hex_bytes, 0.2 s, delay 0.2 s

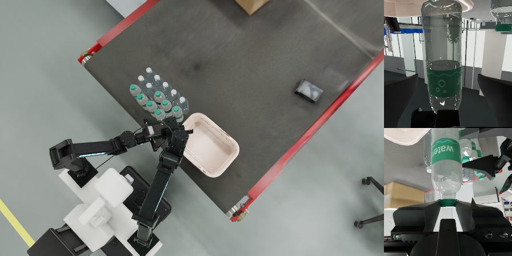R -90 1120 282, -15 58 80, -99 -3 -16, 27. L -133 1223 273, 94 7 34, -34 -1 94, 83. Camera 1488, 0 97 23, 100 0 0

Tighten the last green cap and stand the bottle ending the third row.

8048517F67DB8027D8FFF8017FC82F800800800000
